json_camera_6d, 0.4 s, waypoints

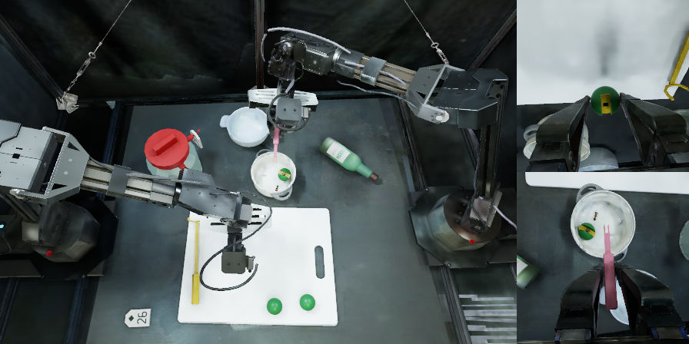R 45 -93 787, -9 75 66, -99 -3 -10, 13. L -46 118 781, 0 28 96, -100 2 -1, 35. Camera 811, -1 -44 -90
{"right": {"position": [0.045, -0.093, 0.787], "rotation": [0.055, 0.665, -0.745, -0.995, -0.029, -0.098], "gripper": 0.013}, "left": {"position": [-0.046, 0.118, 0.781], "rotation": [0.017, 0.958, -0.285, -1.000, 0.015, -0.008], "gripper": 0.035}}

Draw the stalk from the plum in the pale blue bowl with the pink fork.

{"right": {"position": [0.041, -0.075, 0.793], "rotation": [0.045, 0.855, -0.517, -0.998, 0.018, -0.057], "gripper": 0.000}, "left": {"position": [-0.053, 0.134, 0.808], "rotation": [0.021, 0.959, -0.284, -1.000, 0.022, 0.001], "gripper": 0.031}}
